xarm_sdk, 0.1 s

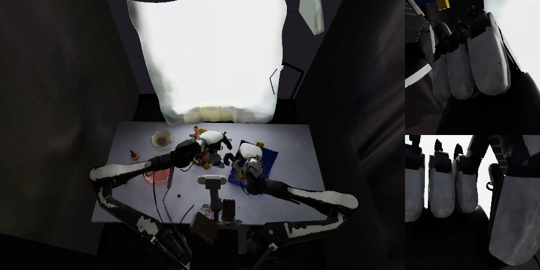R 345 -106 230, 26 70 -67, -93 37 2, 14, tips 34 94 73, 35 53 77, 22 77 10, 38 76 -3, 52 74 -17. L 348 -57 268, -34 -82 -46, 93 -36 -5, 81, tips 28 -122 77, 29 -15 81, 21 -71 12, 36 -70 -1, 51 -70 -13. Camera -127 9 1200, 53 3 -85, 4 -100 -2
right.set_servo_cartesian([345.0, -106.5, 230.1, 178.0, 47.9, -113.0])
right.set_gripper_position(125)
right.move_thumb(33.8, 94.1, 72.9)
right.move_index(35.2, 53.4, 76.9)
right.move_middle(22.3, 77.3, 9.7)
right.move_ring(38.3, 75.8, -3.0)
right.move_little(51.8, 74.1, -17.4)
left.set_servo_cartesian([348.3, -56.6, 267.6, -174.2, 62.7, 74.0])
left.set_gripper_position(735)
left.move_thumb(28.0, -121.6, 77.1)
left.move_index(29.1, -14.9, 80.8)
left.move_middle(21.3, -70.9, 11.7)
left.move_ring(35.6, -69.9, -0.6)
left.move_little(51.1, -69.6, -12.6)

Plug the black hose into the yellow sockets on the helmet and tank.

right.set_servo_cartesian([345.2, -106.4, 230.3, 178.0, 47.9, -113.0])
right.set_gripper_position(0)
right.move_thumb(33.8, 94.2, 72.9)
right.move_index(35.2, 52.6, 77.2)
left.set_servo_cartesian([344.0, -62.5, 262.6, -174.3, 62.2, 73.3])
left.set_gripper_position(716)
left.move_thumb(27.9, -121.7, 77.1)
left.move_index(29.1, -14.8, 80.8)
